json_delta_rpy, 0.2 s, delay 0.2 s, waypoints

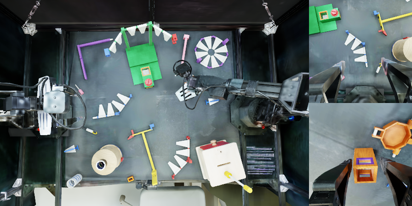R 98 -175 26, 0 0 -100, 49 -87 0, 48. L 22 232 297, 2 -54 -84, -100 -6 1, 62. Camera -20 6 857, 9 -2 -100, -1 -100 2

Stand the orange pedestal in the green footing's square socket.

{"right": {"position": {"x": -0.9, "y": 0.5, "z": -0.1}, "rotation": {"roll": 0.1, "pitch": 0.1, "yaw": 0.2}, "grip": 0.00}, "left": {"position": {"x": 0.1, "y": 0.4, "z": -0.8}, "rotation": {"roll": -0.4, "pitch": 0.2, "yaw": -0.4}}}
